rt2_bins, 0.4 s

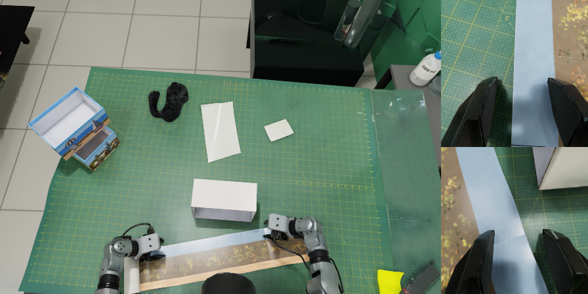R 312 -118 15, 5 70 -71, 100 -8 -1, 39. L 220 228 15, 18 -67 -72, -96 -26 1, 43. Camera 52 38 1151, 44 2 -90, 8 -100 2

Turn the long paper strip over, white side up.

0 128 128 128 128 128 128 129 128 128 128 128 128 128 122
